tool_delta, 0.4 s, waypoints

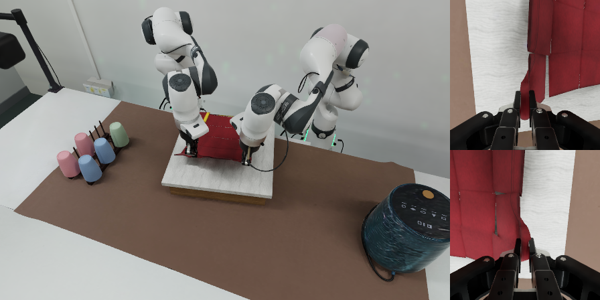R -119 833 769, 5 100 5, -14 6 -99, 11. L 76 826 733, -9 97 24, 14 -22 96, 12. Camera 1047, 0 73 69, 100 0 0

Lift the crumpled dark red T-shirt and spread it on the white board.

R490540518508499498489 L514464523482499500489
